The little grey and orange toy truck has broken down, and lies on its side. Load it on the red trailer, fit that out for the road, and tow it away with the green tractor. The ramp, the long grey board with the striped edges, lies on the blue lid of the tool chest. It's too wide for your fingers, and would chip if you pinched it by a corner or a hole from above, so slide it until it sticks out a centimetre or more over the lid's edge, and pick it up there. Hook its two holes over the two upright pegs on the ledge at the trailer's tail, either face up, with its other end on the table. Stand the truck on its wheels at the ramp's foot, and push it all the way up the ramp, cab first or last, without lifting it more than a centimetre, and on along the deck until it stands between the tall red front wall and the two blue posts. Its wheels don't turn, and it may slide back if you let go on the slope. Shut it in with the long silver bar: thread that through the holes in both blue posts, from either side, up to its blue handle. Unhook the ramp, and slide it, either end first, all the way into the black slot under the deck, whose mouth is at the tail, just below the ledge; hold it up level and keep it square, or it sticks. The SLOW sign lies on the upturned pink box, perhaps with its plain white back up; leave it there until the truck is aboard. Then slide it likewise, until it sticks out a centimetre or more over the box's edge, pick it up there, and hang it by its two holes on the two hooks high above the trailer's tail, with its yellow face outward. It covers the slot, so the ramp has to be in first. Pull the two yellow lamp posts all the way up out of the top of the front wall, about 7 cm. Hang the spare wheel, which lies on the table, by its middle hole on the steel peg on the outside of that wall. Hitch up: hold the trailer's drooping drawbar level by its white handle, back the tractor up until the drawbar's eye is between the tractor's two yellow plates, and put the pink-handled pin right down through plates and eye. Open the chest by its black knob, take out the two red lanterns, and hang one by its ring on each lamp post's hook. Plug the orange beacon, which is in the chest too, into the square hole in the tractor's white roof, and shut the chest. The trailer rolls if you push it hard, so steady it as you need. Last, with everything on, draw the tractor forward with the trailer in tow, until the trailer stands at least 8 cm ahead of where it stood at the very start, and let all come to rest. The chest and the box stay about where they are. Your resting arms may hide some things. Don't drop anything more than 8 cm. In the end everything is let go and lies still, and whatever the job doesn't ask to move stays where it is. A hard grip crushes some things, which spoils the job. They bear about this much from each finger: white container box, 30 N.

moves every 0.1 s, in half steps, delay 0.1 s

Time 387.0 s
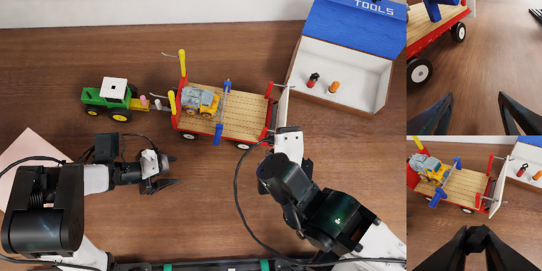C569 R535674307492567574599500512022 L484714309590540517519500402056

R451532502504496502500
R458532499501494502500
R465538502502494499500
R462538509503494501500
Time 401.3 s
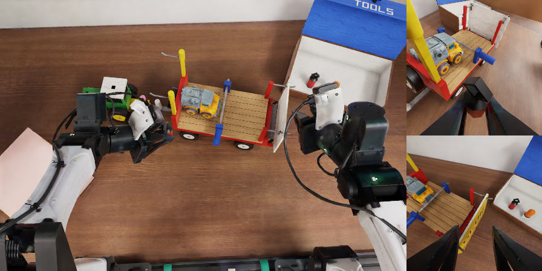C569 R557668332473555579595500532040 L479684324583548529539487409022

R552544527502486503500 L441472541521504505500
R535550515499486503500 L454474532519504504500
R535558512497486502500 L455476533517504503500
R542558515498488504500 L452476535514502503500
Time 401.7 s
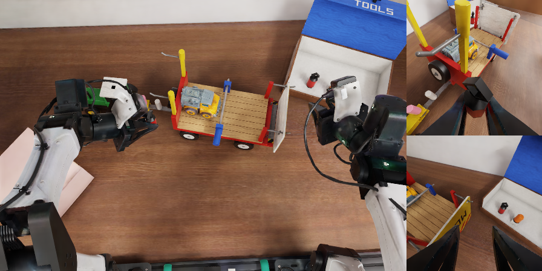C569 R566672338471552580594498535040 L471682330581549531540492409022

R547560516498490504500 L453478537514500503500
R546564514496490505500 L457478551515500504500
R547562516499490506500 L465480565514498503500
R538554510499492506500 L468484560511498502500
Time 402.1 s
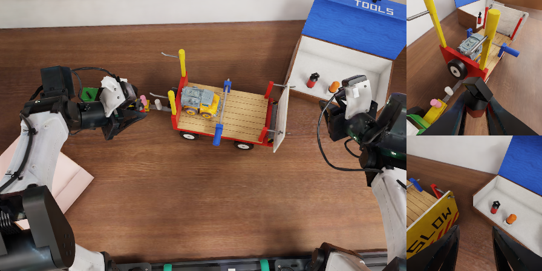C569 R576679343470551581593498536040 L464679339580550534540498409022

R533550506497492507500 L481490564508496502500
R533546506499492506500 L490492574510494500500
R541548511499492506500 L495494585510494500500
R528534505499494506500 L500498556502494499500
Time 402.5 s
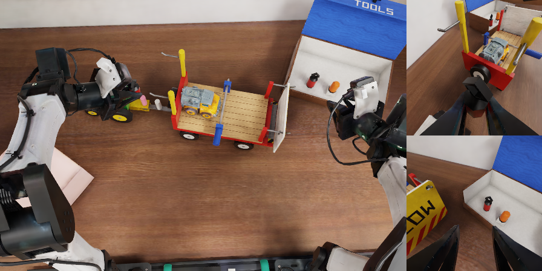C569 R582687346468551580593499538040 L461678351578548540543505410022

R531526513501494504500 L508496558499494498500
R541520521507494503500 L512490567502494499500
R547524523505494504500 L512490574503494498500
R548528521505494504500 L513496561
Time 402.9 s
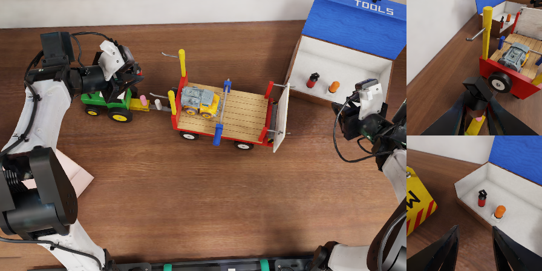C569 R588693348466551579592500539040 L463677362577548543545508411022

R545522523507494503500 L509498549499494498500
R542518522507494503500 L509496542
R532514515505496504500 L506496530
R528510512505496504500 L511498519
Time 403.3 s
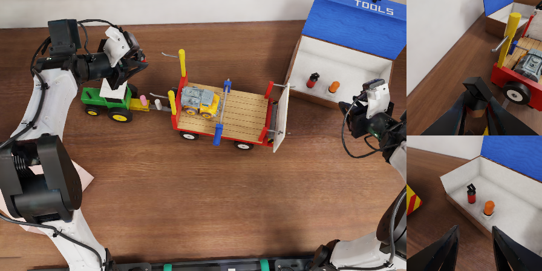C569 R593697351465549580592500540040 L465677368576548544547508412022

R526508509505496504500 L515500511
R526508509503496505500 L517500508
R523508509 L516502506
R520506508 L511502505502498499500
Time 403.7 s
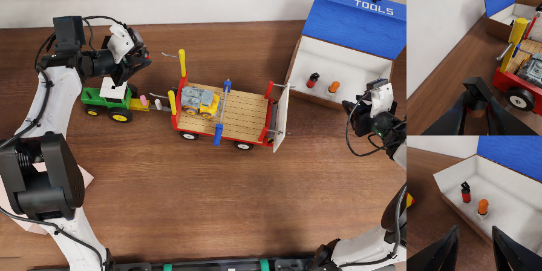C569 R597699354464548580591499541040 L467677370576547545547508412022

R521508505 L509504503
R521508505 L512508499
R521506505 L513512494494500499500
R516504501 L509512492494500499500
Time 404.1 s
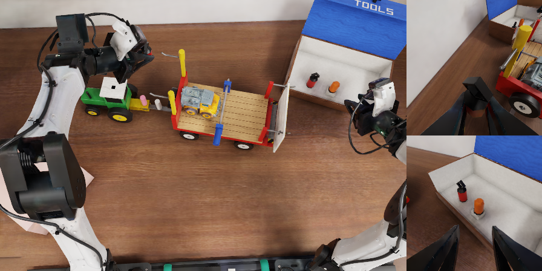C569 R599700355464548580591499542040 L468675372576546547547510413022

R512502499 L504512492
R509502499 L502512492
R509502499 L502512492
R509502499 L502512492
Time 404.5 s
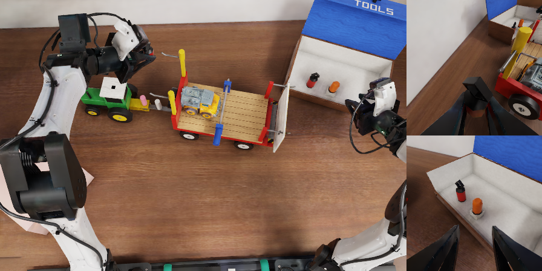C569 R599700355463547580591499542040 L469676372576546546548510413022

R507502500 L502510492
L501504494
hold
hold
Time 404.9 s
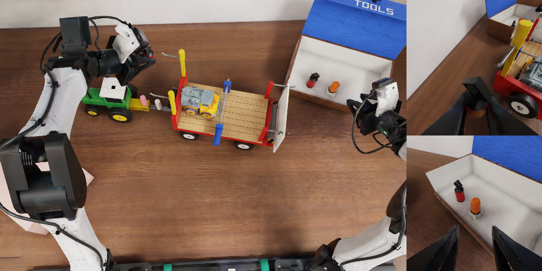C569 R600700355462546580591500542040 L469677371576547545548508412022

hold
hold
L500496500
L500496500
L502496499
L500496500
hold
L500496500
L500496500
L500496500
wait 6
L508498497
L515498497
L520500494499502498500
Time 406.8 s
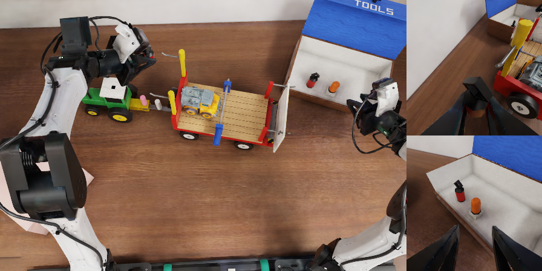C569 R600700355462546580591501542040 L470677371576547545547508412022

L520502494
L517502493
L517502493497502499500
L513500494
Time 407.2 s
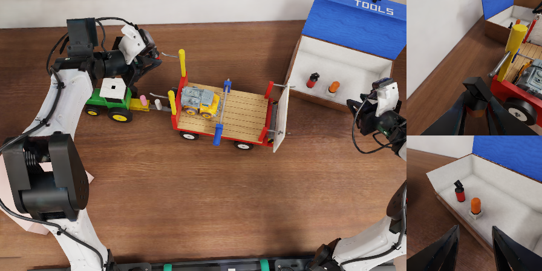C569 R600700355462546580591501542040 L473678370577546544546508411022

L508500497
hold
hold
hold
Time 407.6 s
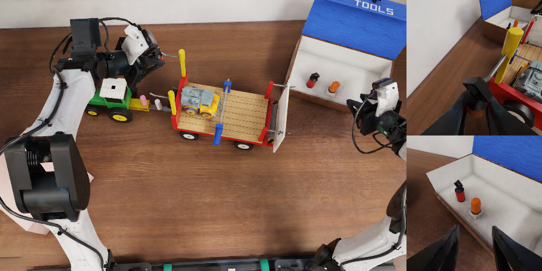C569 R600700355462546580591501542040 L474678370577546543545507411022

L505502497
L509504496
L515506494
L514506495
L508504497
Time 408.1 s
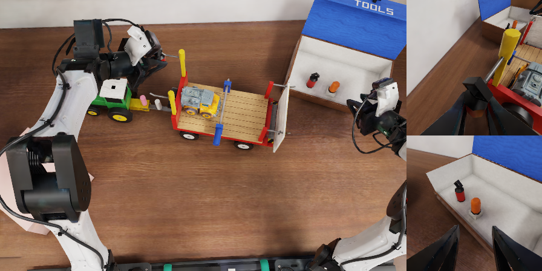C569 R600700355462547580591501542040 L477679369578546543545507411022

hold
hold
hold
L503504501
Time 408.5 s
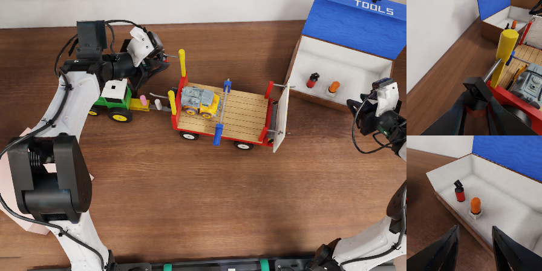C569 R600700355462547580591501542040 L477679369578547543545506411022

L507508500
L512512497
L511510498
L504506499
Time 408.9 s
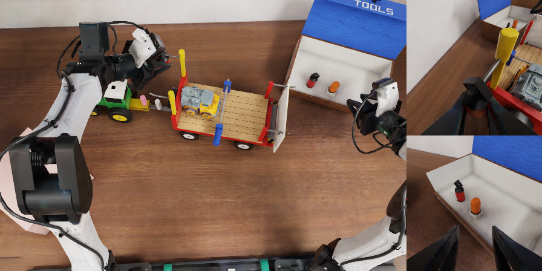C569 R600700355462547580591501542040 L479680369577546543545507411022

hold
hold
hold
R492510517 L500502500500500500514
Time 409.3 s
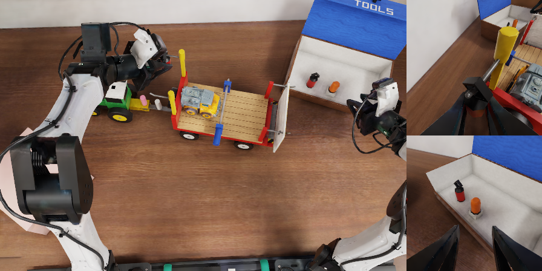C569 R600700355462547580591501542040 L479680369577547543546507411022

R483520536 L500502500500500500508
R475532556 L483492490
R463534559 L472486483
R466528550 L466480482
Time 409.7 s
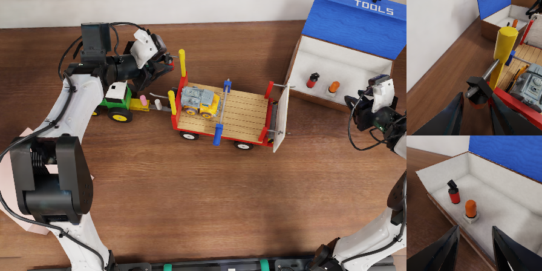C569 R600704360463546581591499542040 L479680368577547543546506411030

R474520540 L459478482
R479514534 L459482482
R479510529 L462482483
R481508522 L470484484
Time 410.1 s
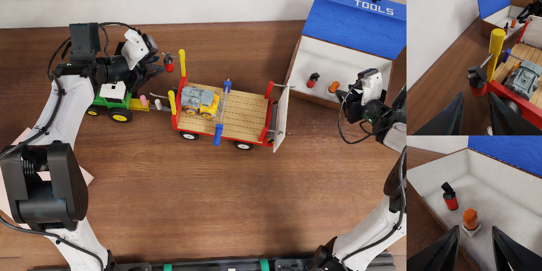C569 R597708367463547580591500542040 L473676365576548543547506412030

R483508521 L479490490504504499500
R483506521501500502500 L487494495
R480508521 L491496497
R477508520 L491496497
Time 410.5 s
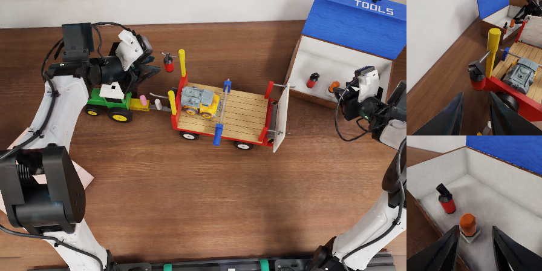C569 R596710369464547581591500541040 L472675364576548544546507411030

R477506520 L491498497
R481504518 L492496498
R485502513 L496496501
R487500509
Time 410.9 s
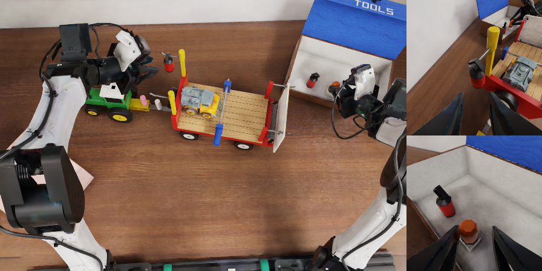C569 R595711371464547580591500541040 L471675364577547543545507411030

R486500507
R486498507
R485498506
R486500505
